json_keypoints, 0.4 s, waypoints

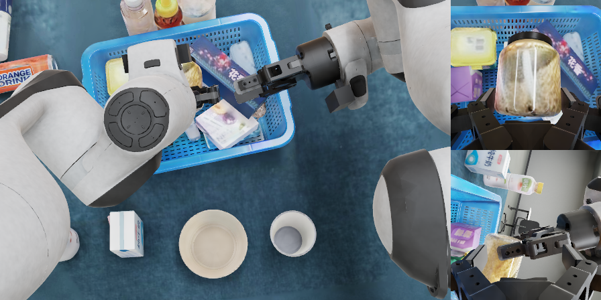R 504 -27 214, -25 96 -11, -23 5 97, 85. L 517 67 179, 44 -10 -89, 5 -99 13, 70. Camera 161 22 1031, 29 -2 -96, -8 -100 0
{"right": {"points": [534.4, -142.8, 227.1, 516.5, -29.8, 163.4, 492.3, -24.9, 265.3]}, "left": {"points": [464.7, 78.7, 285.9, 519.2, 22.0, 184.6, 515.0, 111.4, 172.6]}}

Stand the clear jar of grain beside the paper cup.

{"right": {"points": [572.1, -137.1, 209.4, 546.5, -21.1, 154.3, 539.6, -20.3, 259.0]}, "left": {"points": [452.6, 93.3, 314.5, 503.3, 40.9, 213.0, 509.5, 110.2, 204.4]}}
